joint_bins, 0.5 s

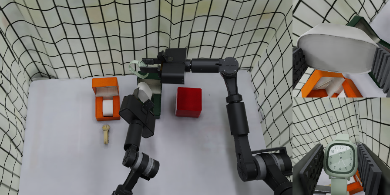R joints 145 -96 -87 -54 71 79 -54, 644 -6 327, 22 96 -16, 93 -26 -27, 34. L joints 60 106 125 85 -157 58 21, 581 11 211, 89 -23 -39, -45 -57 -69, 60. Camera 77 54 1232, 44 -5 -90, -11 -99 0

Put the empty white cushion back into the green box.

128 128 128 128 128 128 128 0 103 137 139 63 126 135 213 60
